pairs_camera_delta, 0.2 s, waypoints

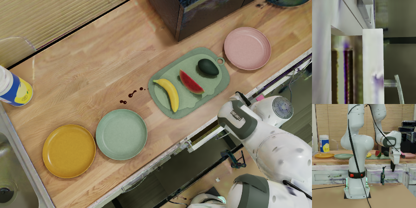R 340 67 1073, -8 16 98, 55 83 -9, 35. Camera 991, 0 -25 -97

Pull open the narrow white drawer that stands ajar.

position x=+26 y=+37 z=-8 rotation rx=+1.1 ry=+0.0 rz=-0.3 grip=-1
